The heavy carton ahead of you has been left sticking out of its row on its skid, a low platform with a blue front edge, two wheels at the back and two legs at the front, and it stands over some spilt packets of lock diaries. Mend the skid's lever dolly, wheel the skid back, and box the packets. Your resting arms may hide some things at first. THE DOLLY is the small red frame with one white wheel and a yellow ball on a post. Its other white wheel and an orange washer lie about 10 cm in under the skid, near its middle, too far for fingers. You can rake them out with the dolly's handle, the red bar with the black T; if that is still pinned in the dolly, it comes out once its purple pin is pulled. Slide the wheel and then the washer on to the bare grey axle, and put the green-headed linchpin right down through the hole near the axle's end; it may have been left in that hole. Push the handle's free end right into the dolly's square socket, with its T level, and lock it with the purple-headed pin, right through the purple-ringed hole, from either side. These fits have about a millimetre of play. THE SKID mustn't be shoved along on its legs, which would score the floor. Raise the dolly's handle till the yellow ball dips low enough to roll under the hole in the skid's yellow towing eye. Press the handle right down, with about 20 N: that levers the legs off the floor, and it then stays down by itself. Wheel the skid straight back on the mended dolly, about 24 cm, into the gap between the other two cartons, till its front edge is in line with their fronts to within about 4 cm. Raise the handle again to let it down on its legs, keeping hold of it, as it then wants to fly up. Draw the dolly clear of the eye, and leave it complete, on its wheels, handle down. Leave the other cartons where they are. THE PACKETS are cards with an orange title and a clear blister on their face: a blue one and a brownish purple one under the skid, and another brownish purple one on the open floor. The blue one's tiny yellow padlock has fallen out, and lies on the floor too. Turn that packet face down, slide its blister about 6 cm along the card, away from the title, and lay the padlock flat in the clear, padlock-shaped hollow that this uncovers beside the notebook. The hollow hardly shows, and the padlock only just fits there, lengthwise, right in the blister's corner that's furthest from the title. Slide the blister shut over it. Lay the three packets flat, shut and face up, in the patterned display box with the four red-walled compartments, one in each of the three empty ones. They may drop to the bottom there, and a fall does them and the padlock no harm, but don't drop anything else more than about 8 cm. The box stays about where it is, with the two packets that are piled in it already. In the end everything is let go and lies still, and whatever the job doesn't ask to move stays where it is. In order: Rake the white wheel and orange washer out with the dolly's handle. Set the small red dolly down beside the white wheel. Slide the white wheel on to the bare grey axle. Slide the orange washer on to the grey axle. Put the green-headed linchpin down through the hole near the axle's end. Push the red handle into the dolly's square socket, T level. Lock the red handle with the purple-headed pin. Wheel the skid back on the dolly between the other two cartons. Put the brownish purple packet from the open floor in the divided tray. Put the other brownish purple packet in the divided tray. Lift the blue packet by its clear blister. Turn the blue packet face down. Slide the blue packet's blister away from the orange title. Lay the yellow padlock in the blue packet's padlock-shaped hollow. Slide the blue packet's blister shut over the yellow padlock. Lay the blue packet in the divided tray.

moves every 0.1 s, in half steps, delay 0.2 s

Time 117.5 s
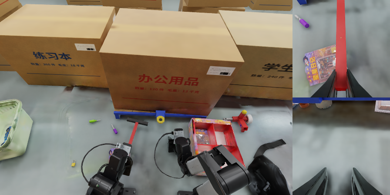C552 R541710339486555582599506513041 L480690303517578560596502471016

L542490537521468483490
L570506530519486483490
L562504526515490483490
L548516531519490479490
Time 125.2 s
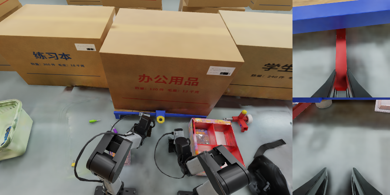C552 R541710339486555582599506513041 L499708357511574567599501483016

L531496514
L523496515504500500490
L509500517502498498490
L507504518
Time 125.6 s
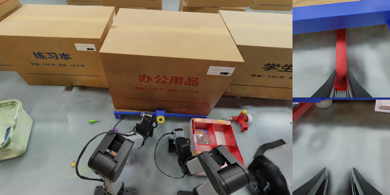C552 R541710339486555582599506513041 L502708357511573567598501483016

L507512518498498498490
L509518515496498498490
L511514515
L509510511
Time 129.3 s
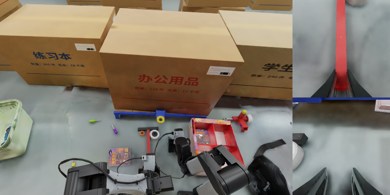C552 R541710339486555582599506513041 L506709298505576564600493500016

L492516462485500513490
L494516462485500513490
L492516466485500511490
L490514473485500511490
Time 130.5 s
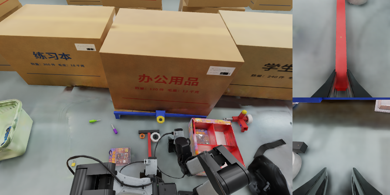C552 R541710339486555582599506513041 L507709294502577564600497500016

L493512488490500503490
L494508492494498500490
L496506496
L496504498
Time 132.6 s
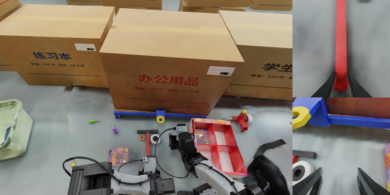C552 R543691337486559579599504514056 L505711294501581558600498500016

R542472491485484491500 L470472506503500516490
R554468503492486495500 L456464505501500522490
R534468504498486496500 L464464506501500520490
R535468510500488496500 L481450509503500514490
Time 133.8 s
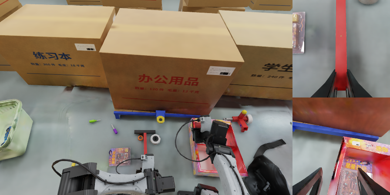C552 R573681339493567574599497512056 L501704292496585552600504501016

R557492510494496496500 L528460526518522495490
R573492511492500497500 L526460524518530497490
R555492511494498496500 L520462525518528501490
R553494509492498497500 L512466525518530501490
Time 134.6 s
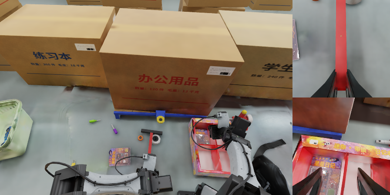C552 R599680342503573569600492504056 L503701291508586551598502481016

R557498506492498499500 L508466524518532501490
R577498509490502499500 L508464524518536499490
R557500506492500501500 L510464523518528497490
R555502507492500501500 L512466523518530497490
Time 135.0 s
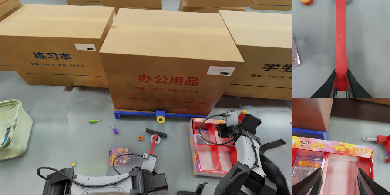C552 R608680342507575566599490501056 L503700291514586549595502469016

R559502506490500501500 L512466523518530497490
R577502509488504501500 L510464523518532495490
R559502506490502503500 L512464523518526495490
R556504504492502501500 L513464521520528495490
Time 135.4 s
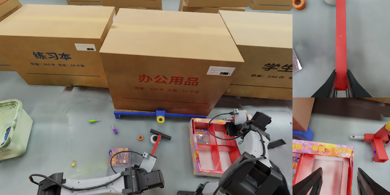C552 R622680344511577563599488498056 L502699291522586545589500455016

R560506504490502501500 L511466521520530495490
R579508509490504499500 L510466523520532495490
R565508506492504501500 L512464525520526493490
R563514506492504501500 L514466523520530495490
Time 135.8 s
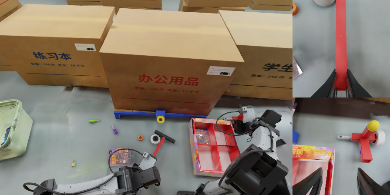C552 R631679345513578561599486496056 L502699290528586542584499446016

R565518506492504501500 L513470519520534495490
R579522513492506499500 L511470521520536495490
R565522508492504499500 L513468521520530493490
R542548503492502501500 L515466521520534493490
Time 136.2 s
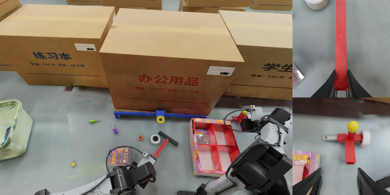C552 R645680347518579558598484492056 L501699290535586537575497434016

R524570502494502502500 L515468519522538493490
R520586505 L513472521522540493490
R512576503 L513474519524548492490
R506552500 L513476519524556492490
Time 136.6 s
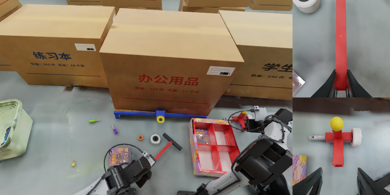C552 R651687347519580556598483491056 L501698290542585532566495425016

R504524502 L513478519525562490490
R504512502 L515482517525566490490
R502514500 L515488515528570492490
R500516498 L515494513528572492490
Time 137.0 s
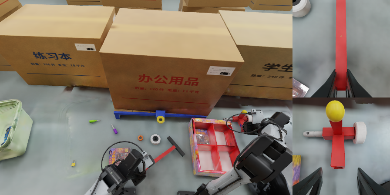C552 R652691347520581556598483491056 L499699291549584523550494414016

R498516498 L513496517528572492490
R498518498496500504500 L511496519530572492490
R498516498496500504500 L512496523531572490490
R498516498 L512494527535572488490
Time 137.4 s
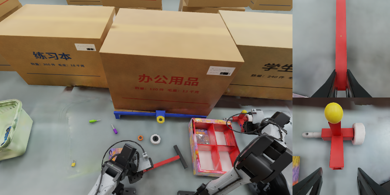C552 R652691348520580556598482491056 L498704289554584506526491404016

R498512498 L512498537537560488490
R498506498 L515500545537548490490
L513494547537534490490
L511496545532520492490
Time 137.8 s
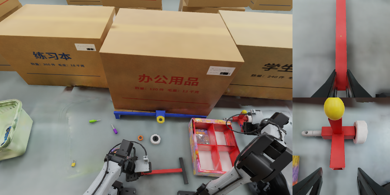C552 R652693347519581555598483491056 L497708287556583493502490401016

L508498538524508494490
L506504530518504497490
L503504522514504497490
L503504520512504497490
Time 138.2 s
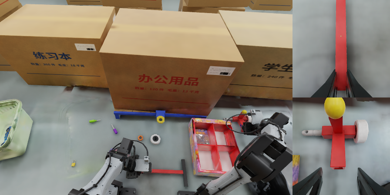C552 R651694347518582555598484491056 L498710290558582494494497400016

L503504518512504499490
L499506516510504501490
L497506514510504501490
L497506514510502503490
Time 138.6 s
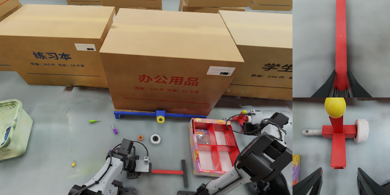C552 R651694347518582555598484491056 L499711290559581494494496400016

L495504514510504503490
L493506514510504505490
L493506514510502505490
L493504514512504505490
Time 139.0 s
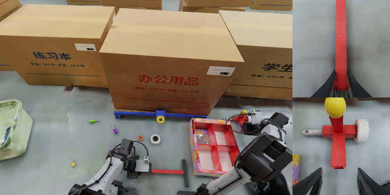C552 R651694347518582555598484491056 L499711290560580494494496400016

L493504514510504505490
L493506512510504507490
L493506512510502507490
L493506514510502505490
L491506515510502507490
L491506513510502507490
L491506513510504507490
L491506513510502507490
L491506513510502507490
L491506513510502507490
L491506513510502507490
L491506513510502507490
L491506513510502507490
R503506512502498500500 L491506513510502507524
R505514522506498498500 L491506515510502507524
R506532526504498500500 L491506515510502507520
R504544528 L491504517510502507500
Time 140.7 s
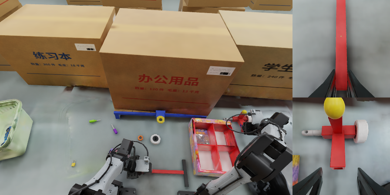C552 R652694348519582555598484491056 L499712290561579494494496400038

R500550528502498502500 L491504515508502507500
R498548530 L491504515508502507500
R498530524 L487490491495500508500
R497512516 L482480471485500511500
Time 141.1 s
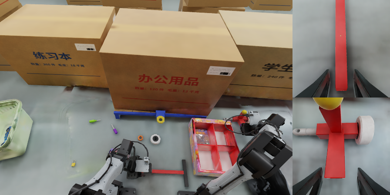C552 R653701350517582554598485492056 L499712290560580494493498400038

R497500510 L484478469483500511500
R497498508 L495466482490500503500
R494500506 L504458500498500496500
R492500506 L511452511503500492500
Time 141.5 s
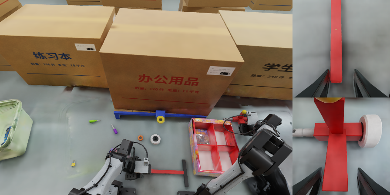C552 R654704352518582555598484492056 L496711288554584491493494400039

R492500505 L513454515505500492500
R492500505 L513460511503500492500
R492502503 L513464509503502492500
R492502501 L513466509503502492500
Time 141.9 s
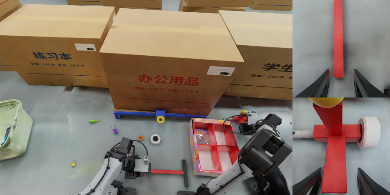C552 R654704352518581556598484492056 L496707290554584494494497400039

R494500498 L513464511505500492500
L513464513505500492500
R500496500 L513466511505500490500
R500494500 L512472507501500492500
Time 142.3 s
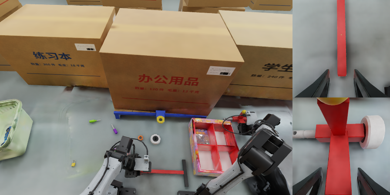C552 R653705352517581555598485491056 L497705291555584496494499400039

R500494500 L512476503501502492500
R500494500 L512476503499502492500
R502494500 L510478505501500492500
R502494500 L510478505501500492500
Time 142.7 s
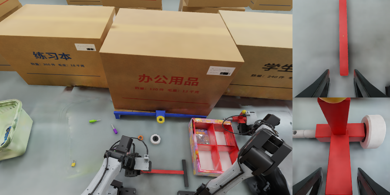C552 R653705352517581555598485491056 L497704292555584497494500400039

R500494502 L512482501499502492500
R500494502 L510486499499502492500
R502494500 L508490497497502492500
R502494500 L506496496
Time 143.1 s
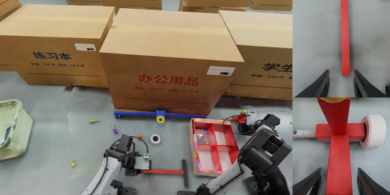C552 R653705352517581555598485491056 L498701292556583498493501400039

R502494502 L504498498
R500494500
R500494502
R500494502
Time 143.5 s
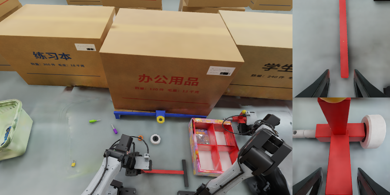C552 R653705352517581555598485491056 L498701292558581496493501400039

R500496500
hold
hold
hold
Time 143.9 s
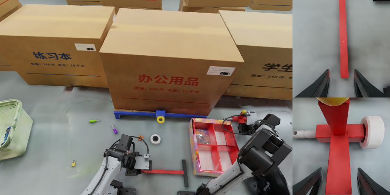C552 R653704352518581556598485491056 L498701292558581496492500400039

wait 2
R500500500498498502460 L510496529502486498540
R500500500498498502460 L520494559504472496540
R500500500498500502463 L522492567506470496525
R500500502500500502473 L527490580506466494506
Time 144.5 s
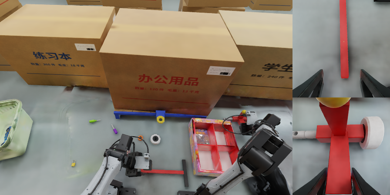C552 R653704352518581556598485492028 L499701294559581498497499400078

R500500502500500502473 L532490588506464494500
R500500500500500502473 L534490596504460494500
L539492602506460496500
L541492606506462496500
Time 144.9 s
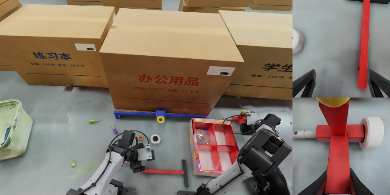C552 R653704352517581555598485492028 L504700305561579507512499401083

L532494586506470498500
R490496495496498506490 L530494586506470498500
R479492485491498513490 L532496588506468500500
R477492483491498513490 L529498574506474500500
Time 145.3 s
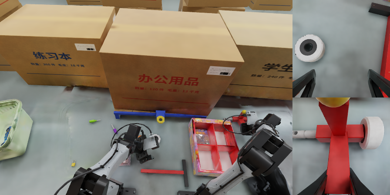C552 R653704352517582555599485492028 L509700315561578514524498403083

R473466486493498510490 L531498578508472499500
R471438490495498510490 L531496582508472499500
R471420492497496508490 L531496582506472500500
R470396496499496508490 L522494561508478499500
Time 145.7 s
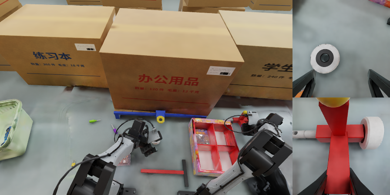C552 R652702349514586550599489491028 L514701326559578520536497407083

R478374503504496502490 L510494535508486499500
R491352515512496495490 L503498516506492502500
R501364522517496489490 L503500512506494502500
R502356524519496487490 L503500512506496502500
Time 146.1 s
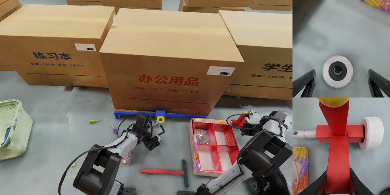C552 R647696345503591541600500492028 L516700332559577525542498409083

R495352522519494489490 L503500510504496502500
R489346519519494491490 L503500510504496502500
R489364521519494489490 L501500508
R469374516520490495490 L500500506
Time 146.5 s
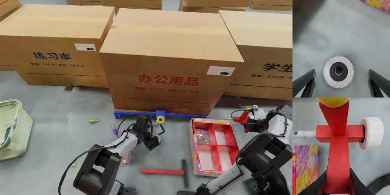C552 R646684344502592540600501492028 L517700333558577526542499409083

R449378511518486501490 L500502504
R436376508516484503490
R420390507518482505490
R408406504518480507490
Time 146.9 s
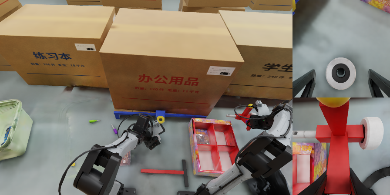C552 R642676343498592538600505493028 L517700334558577528544500410083

R412426502519480509490
R408448498515480513490
R406466496513480517490
R401474492511480519490
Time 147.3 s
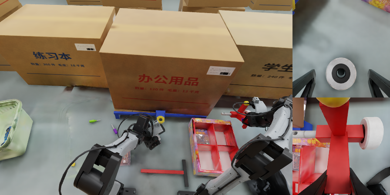C552 R630668341490592537599511500028 L517700334557577528544500410083

R395470495513478521490
R394462499516476523490
R390458501519476523490
R414460505519480519490
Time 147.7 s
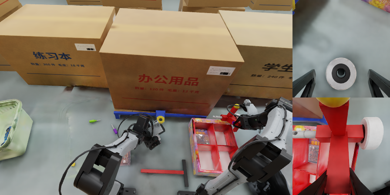C552 R617670338476592532597523506028 L517700334557577528544500410083

R412460506521480521490
R408458506521478523490
R392460503522476527490
R406458504520480525490
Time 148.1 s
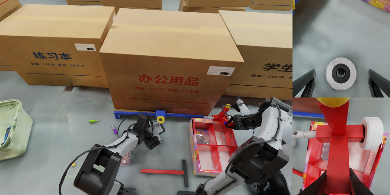C552 R606668337466589530594531514028 L517700334557577528544500410083

R402454502520480529490
R400452498522480531490
R387454495520476535490
R401456494520480531490
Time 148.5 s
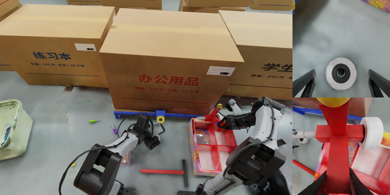C552 R594667336455585527589539523028 L517700334557577528544500410083

R397450495520480533490
R395448491520480535490
R385446487519478539490
R375446484521476541490
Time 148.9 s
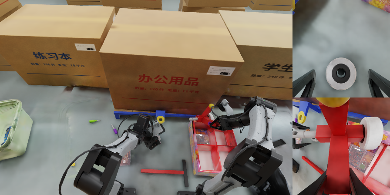C552 R584666335447581524583546531028 L517700334557577528544500410083

R371444484521476545490
R387446485521480541490
R409478490518484537490
R427510493518488531490
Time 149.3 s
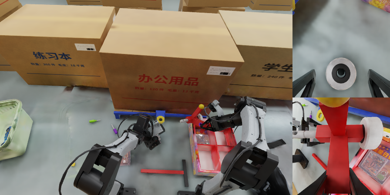C552 R568663333435574518573554543028 L517700334557577528544500410083

R440534496516492527490
R454520505519494523490
R467510512521498521490
R473502514521500521490
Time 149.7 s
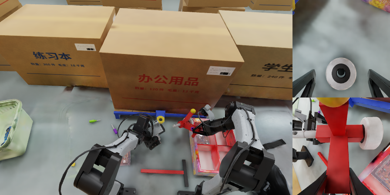C552 R561672329430570512567559545028 L517700334557577528544500410083

R473504510517500521490
R470502504513500521490
R472496506513500521490
R472494506513500521490
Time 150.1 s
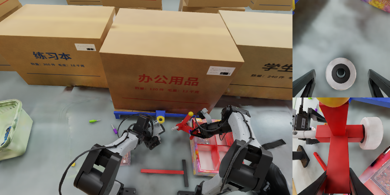C552 R561677330430570514567558547028 L517700334558577528544500410083

R472492506511500521490
R472492504510500523490
R470492502510500523490
R470494502508500524490
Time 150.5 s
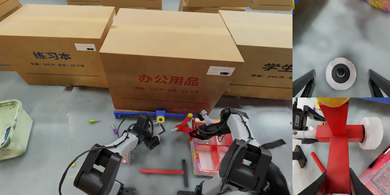C552 R561680330430570514567557547028 L517700334558577528544500410083

R472490504508500524490
R472484506510500523490
R472482506510500523490
R472482504508500524490
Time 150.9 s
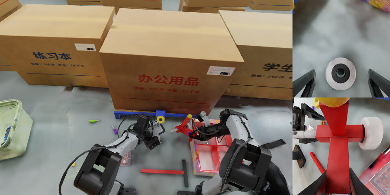C552 R560682329430570514567557547028 L517700334558577528544500410083

R472482502508500524490
R470480502508500524490
R472480504508500524490
R476480508507502520490
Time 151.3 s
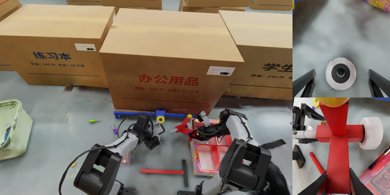C552 R560682329429569514566558548028 L517700334558577528544500410083

R480480507505502518490
R484484505503502514490
R490488503501502510490
R494492500500502506490
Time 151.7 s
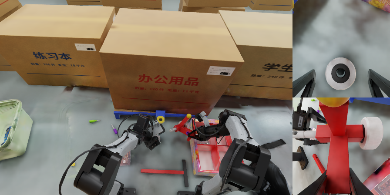C552 R558680330426565516563560549028 L517700334557577528544500410083

R496496498
hold
hold
hold
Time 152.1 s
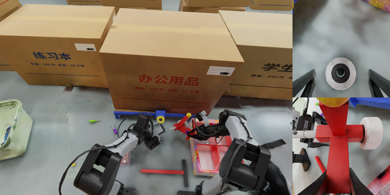C552 R557679330423562517561562550028 L517700334557577528544500410083

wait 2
L503504508504500498500
L507508518510500495500
L507524516508500497500
L507530514506500498500
L505528512
L505514512
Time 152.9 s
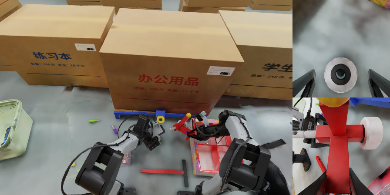C552 R557679330423562517561562549028 L517705334558577528543500410083

L505508514506500498500
L505506512
L503512510502500500500
L502516506
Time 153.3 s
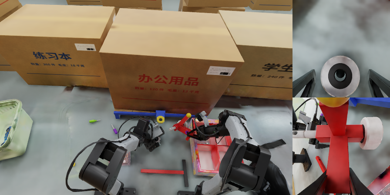C552 R557679330423562517561562549028 L517708334558577528543500410083

L502516504
L502514504
L502508506
L503502508
